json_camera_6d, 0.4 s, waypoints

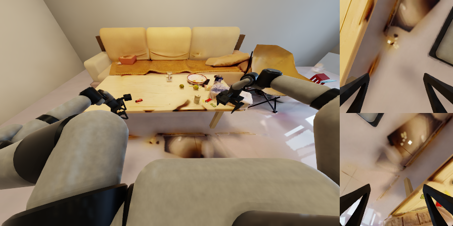R 335 -32 578, -6 74 67, -61 -56 56, 89. L -295 2 634, 33 54 77, 42 65 -64, 89. Base. Camera 565, -1 -69 -72
{"right": {"position": [0.335, -0.032, 0.578], "rotation": [-0.790, 0.380, -0.482, -0.611, -0.561, 0.559], "gripper": 0.089}, "left": {"position": [-0.295, 0.002, 0.634], "rotation": [0.847, -0.532, 0.009, 0.415, 0.650, -0.636], "gripper": 0.089}, "base": [0.000, 0.000, 0.000]}

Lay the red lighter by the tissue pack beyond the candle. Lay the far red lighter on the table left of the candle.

{"right": {"position": [0.335, -0.032, 0.578], "rotation": [-0.790, 0.379, -0.482, -0.611, -0.561, 0.559], "gripper": 0.089}, "left": {"position": [-0.295, 0.002, 0.634], "rotation": [0.846, -0.533, 0.008, 0.416, 0.650, -0.636], "gripper": 0.089}, "base": [0.020, 0.000, 0.000]}
